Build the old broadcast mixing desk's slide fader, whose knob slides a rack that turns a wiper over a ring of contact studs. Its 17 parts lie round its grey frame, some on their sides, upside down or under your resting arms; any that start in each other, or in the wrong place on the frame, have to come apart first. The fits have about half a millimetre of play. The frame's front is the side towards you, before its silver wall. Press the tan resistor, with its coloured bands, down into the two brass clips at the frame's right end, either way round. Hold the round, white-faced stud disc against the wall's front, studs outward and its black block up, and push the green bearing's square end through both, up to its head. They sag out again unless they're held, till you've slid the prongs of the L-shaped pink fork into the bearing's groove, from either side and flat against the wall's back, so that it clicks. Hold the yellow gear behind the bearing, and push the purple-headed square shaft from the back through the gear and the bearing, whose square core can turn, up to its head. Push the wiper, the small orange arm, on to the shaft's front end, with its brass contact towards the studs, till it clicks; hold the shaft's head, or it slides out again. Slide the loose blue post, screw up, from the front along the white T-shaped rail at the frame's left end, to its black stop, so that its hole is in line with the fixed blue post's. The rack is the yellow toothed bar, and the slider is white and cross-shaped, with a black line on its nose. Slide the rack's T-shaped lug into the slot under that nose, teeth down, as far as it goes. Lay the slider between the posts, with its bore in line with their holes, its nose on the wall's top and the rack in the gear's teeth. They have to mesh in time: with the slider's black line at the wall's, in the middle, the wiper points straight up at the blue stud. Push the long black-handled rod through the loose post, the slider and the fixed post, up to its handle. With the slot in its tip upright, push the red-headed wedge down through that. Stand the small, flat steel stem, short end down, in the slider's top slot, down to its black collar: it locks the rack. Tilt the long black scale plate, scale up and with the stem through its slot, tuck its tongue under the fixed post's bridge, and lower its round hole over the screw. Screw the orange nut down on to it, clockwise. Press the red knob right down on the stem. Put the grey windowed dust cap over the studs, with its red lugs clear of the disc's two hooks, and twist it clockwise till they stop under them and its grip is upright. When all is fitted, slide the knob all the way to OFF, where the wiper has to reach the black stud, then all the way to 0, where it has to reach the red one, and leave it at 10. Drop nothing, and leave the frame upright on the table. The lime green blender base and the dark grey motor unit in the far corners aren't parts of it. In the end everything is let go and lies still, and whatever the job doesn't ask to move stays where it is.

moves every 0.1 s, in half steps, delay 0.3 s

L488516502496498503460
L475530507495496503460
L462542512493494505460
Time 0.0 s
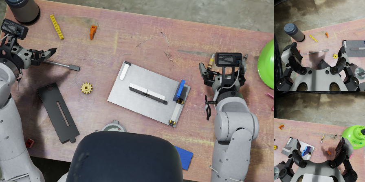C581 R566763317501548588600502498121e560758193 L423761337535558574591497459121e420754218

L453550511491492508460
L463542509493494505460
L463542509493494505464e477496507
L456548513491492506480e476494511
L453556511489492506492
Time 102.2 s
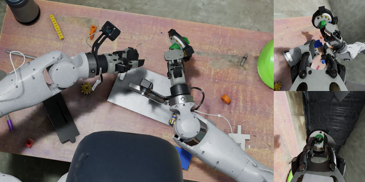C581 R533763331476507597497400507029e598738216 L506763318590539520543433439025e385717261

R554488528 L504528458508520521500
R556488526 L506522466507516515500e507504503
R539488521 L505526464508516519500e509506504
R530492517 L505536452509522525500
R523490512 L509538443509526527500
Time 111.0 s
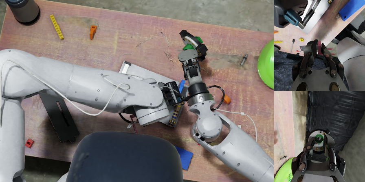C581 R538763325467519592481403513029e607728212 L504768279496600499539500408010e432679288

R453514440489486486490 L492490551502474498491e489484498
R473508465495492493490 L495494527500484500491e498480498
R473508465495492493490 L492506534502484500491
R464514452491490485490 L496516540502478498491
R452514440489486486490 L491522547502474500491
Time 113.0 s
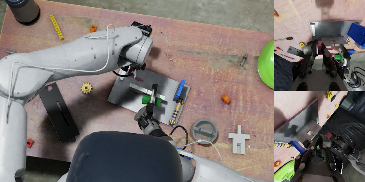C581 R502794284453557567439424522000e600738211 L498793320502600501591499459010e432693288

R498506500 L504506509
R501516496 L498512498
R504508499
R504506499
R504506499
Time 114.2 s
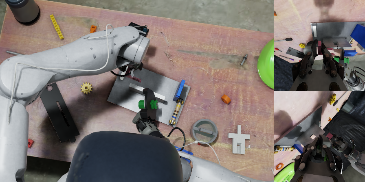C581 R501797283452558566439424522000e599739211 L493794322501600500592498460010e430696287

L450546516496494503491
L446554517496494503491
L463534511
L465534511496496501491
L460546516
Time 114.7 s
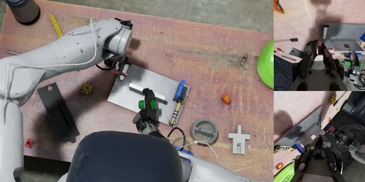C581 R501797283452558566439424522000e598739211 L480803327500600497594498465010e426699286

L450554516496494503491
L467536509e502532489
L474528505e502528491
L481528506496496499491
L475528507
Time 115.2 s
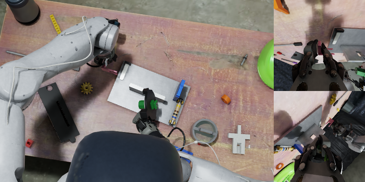C581 R501797283452558566439424522000e598739211 L471812330500600495594499467010e426704285

L481522506
L484518503
L488512502
L490510502498498500491
L492512502
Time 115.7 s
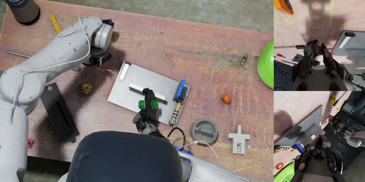C581 R501797283452558566439424522000e598739211 L466818332500600493595498469010e427709283

L490512502
L492512502
L490512502
L494508499
L496504499
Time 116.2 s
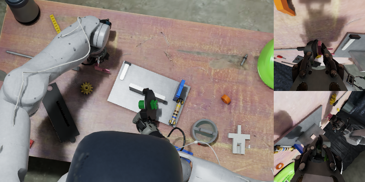C581 R501797283452558566439424522000e598739211 L464820333500600492595498469010e429711283

hold
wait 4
L500506498
L500510498500498502491
L500512498
L500512500
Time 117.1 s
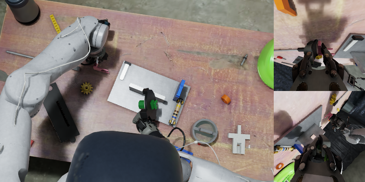C581 R501797283452558566439424522000e598739211 L463821333500600492595498470010e429712282

L498512500502500500491
L498510498
L498504498
hold
hold
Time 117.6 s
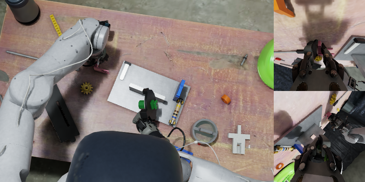C581 R501797283452558566439424522000e598739211 L463824333499600493595499470010e431714281

hold
hold
hold
L498500498500500502514
L498500498500500502508
L500500500500500500505
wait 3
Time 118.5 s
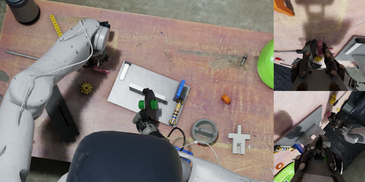C581 R501797283452558566439424522000e598739211 L463825333498600493595499470018e430714281

L502486502
L502470502
L502458508
L504454507
L504462507
L503470505
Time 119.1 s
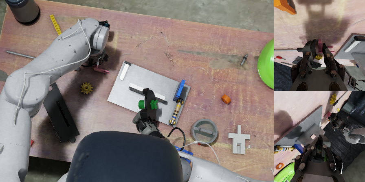C581 R501797283452558566439424522000e598739211 L462820333498600493595500470018e428711282

L503484504
L503492504
hold
hold
hold
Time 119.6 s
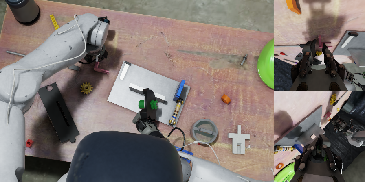C581 R501797283452558566439424522000e598739211 L463815333498600493595499470018e425707284

hold
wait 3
L509490486496498499525
L521478473489498496525
L538462456482496491516
L548450446480494490500
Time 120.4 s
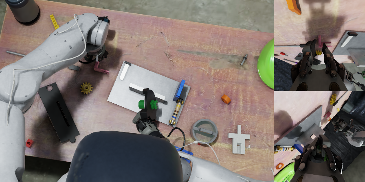C581 R501797283452558566439424522000e598739211 L463814333499600493596499471022e425707284

L559442435477492488500
L564436430473492487500
L563434428473492487500
L563434428473492487500
L563436426473492487500
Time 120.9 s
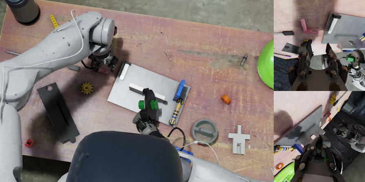C581 R501797283452558566439424522000e598739211 L477801316509595471597484479042e422703285

L563436428473492487500
L561436427473492487500
L561438427473492487500
L546458444480496490500
L528478464487498494500
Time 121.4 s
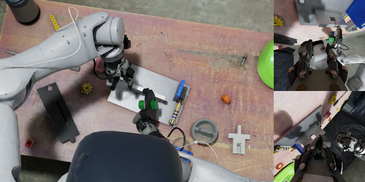C581 R501797283452558566439424522000e598739211 L494784297523583450595470494042e421701285

L518488476491498498500e507486505
L516490478493498497500e507480505
L507494486496500499500
L506496489
L506500489498500498500
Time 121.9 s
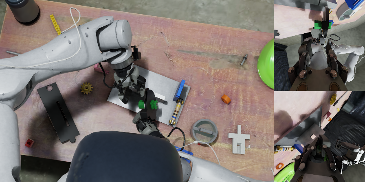C581 R501797283452558566439424522000e598739211 L502776287530575441593464502042e421700286

L508502488496500499500
L508504488496498499500e509490504
L510506488496498499500e509486504
L502506491
L501504496
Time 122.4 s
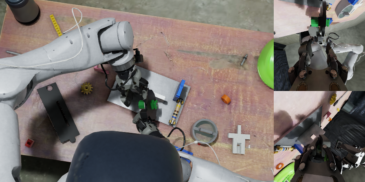C581 R501797283452558566439424522000e598739211 L504775284531572438593463504042e422699286

hold
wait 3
L502512489502500498500
L506522480505498497500
L507522474
L506518478
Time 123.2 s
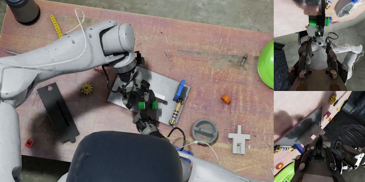C581 R501797283452558566439424522000e598739211 L505777283532572439593462504042e422698286

L504512487
L504510489
L506510489
L506510489e507496503
L504506491e507492503
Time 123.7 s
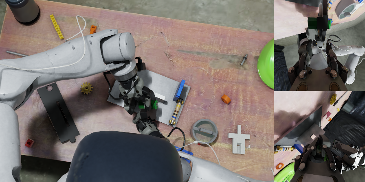C581 R501797283452558566439424522000e598739211 L506781279533573440592461504042e421701286

L501508494
L503508493
L504508489
L502506491
L501504494
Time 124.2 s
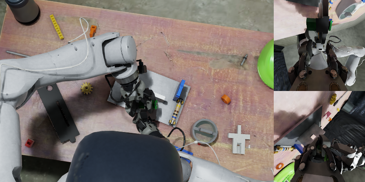C581 R501797283452558566439424522000e598739211 L508783277533573440592461504042e422701286

L499502496500500498460
L500502498500500498460
L500502498498500500472
L500502498498500500475
L500502498500500500475
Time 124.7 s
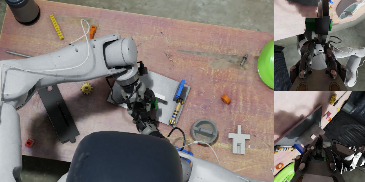C581 R501797283452558566439424522000e598739211 L508784276533573440592461504028e422701286

L500502498500500500475
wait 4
L502494502
L507488505
L509482506
L512478508
R495498497 L514474509
R495500497 L516472511
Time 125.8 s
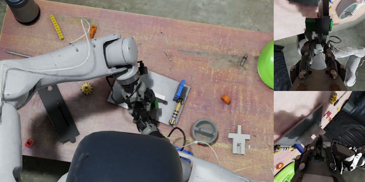C581 R502798283453558567438425522000e598739211 L508783277533573440592462504027e423700286

R497500496 L517470513
R497500496 L517470513
R497500496 L510480508
R495498497 L505488503e507486503
R495498497 L502494502e505488503
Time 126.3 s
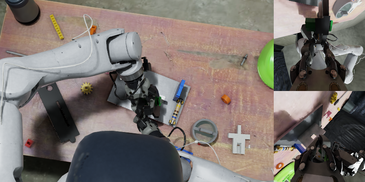C581 R502798283453558567438424522000e599739211 L512777279533572440592462504027e425698287

R497500496 L500496502
L502496502
R497500496 L502496502
R497500496 L502496502
R497500496 L502496500
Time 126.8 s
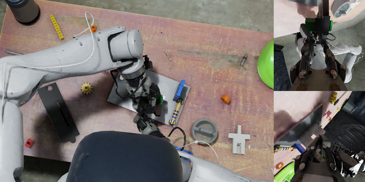C581 R501797283453558566438424522000e599739211 L512776280533573440592461504027e425697287

R497500496 L502496500
R497500496 L502496500
L502496502
L500496502
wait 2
L498496509495490497490
L496492519491480496490
R498500492 L491494528485472495490
R497500484 L492492530483468495490
R500502488 L490494533483466495490
R501502496 L490492531482466493490
L490492531484466491490
L490492531484466491490e458512486
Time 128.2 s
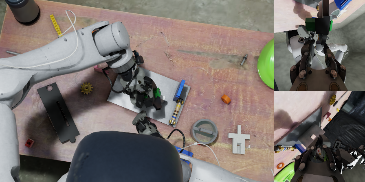C581 R501797281452558566439424522000e599739210 L511774286549564441587459528027e418700285

R507486513502498502540 L492490530484468491490e462510485
R511472524503496504540 L488494531486468491490
R518454541505496503531 L489494529486470489490
R520442551505496505512 L491494524486472491490
R517452544505496503500 L495494517489478494490
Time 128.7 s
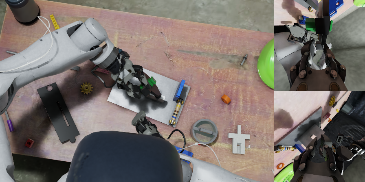C581 R501795282450557565439423521030e600737210 L509771296573551453568459561027e407704281

R519452543507496503500 L495494515491482494490
R519448545505494505500 L494492520489480494490e480498492
R522444551505496505500 L492494522489478494490e480496490
R522442551507496503500 L491496524489474494490
R520440551507494505500 L489494529484470493490
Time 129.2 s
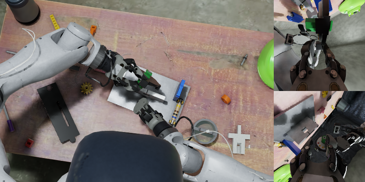C581 R504783292444553564442420516041e605731213 L508769302585540465550463578027e400708276

R516452542505496505500 L487492529482468491490
R514468532 L490490531484466491490
R507484515494506511500 L489492529484468491490
R504492509484514522500 L491492526484470491490
R505498503470528536500 L492494520489476494490
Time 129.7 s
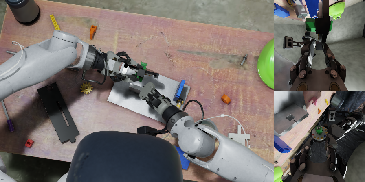C581 R508773301440549563444418511041e609726215 L505767309593532483527471592027e394709273

R503498504461536550500 L494494513491484496490
R498498500454540558500 L497496507495492497490
R500500502453544560500
R500500502453544562500
R500500500451544563500
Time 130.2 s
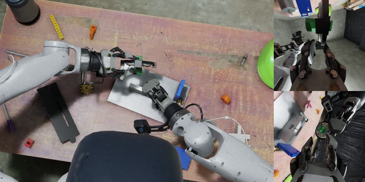C581 R510772302439545564485413547041e608728211 L503765316596526501504480598027e389711268

R500500502449544561500
R498500502451544561500
R498498502453544560500
R500500500451544563500
R500498502451544563500
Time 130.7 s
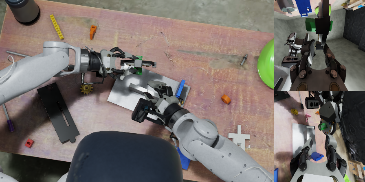C581 R510774301441542569547449572041e604734206 L503765316597526501504480598027e388711268

R500498502451544563500
R498498502451544563500
R498498502451544563500
R500498502456542558500e442540456
R500500502459538551500e439538457
